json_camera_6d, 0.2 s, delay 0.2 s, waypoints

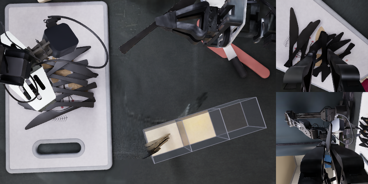R 38 -110 498, -99 -13 -1, -2 8 100, 3. L -210 -22 662, 1 7 100, -61 -79 7, 23. Camera 709, 2 -7 -100
{"right": {"position": [0.038, -0.110, 0.498], "rotation": [0.131, -0.988, 0.082, -0.019, 0.081, 0.997], "gripper": 0.003}, "left": {"position": [-0.210, -0.022, 0.662], "rotation": [-0.795, 0.605, -0.033, -0.606, -0.792, 0.068], "gripper": 0.023}}

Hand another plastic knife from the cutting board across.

{"right": {"position": [0.038, -0.111, 0.498], "rotation": [0.125, -0.989, 0.076, -0.018, 0.074, 0.997], "gripper": 0.000}, "left": {"position": [-0.219, -0.022, 0.670], "rotation": [-0.786, 0.616, -0.055, -0.618, -0.785, 0.047], "gripper": 0.023}}
